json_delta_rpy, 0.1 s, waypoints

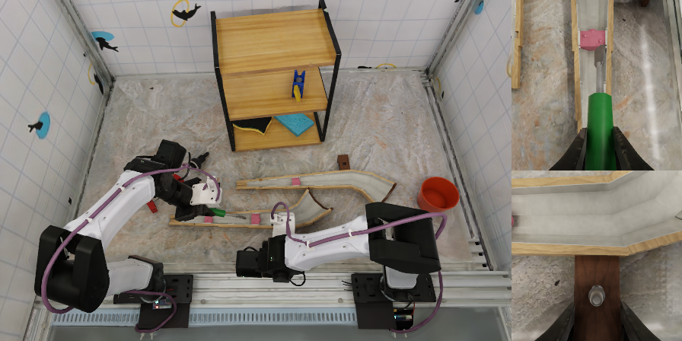R 111 -35 35, 55 -7 -83, -3 -100 7, 30. L 181 155 104, -3 -56 -83, -100 4 1, 18. Camera -179 5 951, 49 3 -87, 0 -100 -4

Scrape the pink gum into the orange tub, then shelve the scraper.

{"right": {"position": {"x": -4.5, "y": -9.0, "z": -2.0}, "rotation": {"roll": 0.3, "pitch": 1.2, "yaw": 0.3}, "grip": 0.17}, "left": {"position": {"x": 4.8, "y": -2.0, "z": -8.1}, "rotation": {"roll": -0.3, "pitch": -1.0, "yaw": 1.7}, "grip": 0.05}}
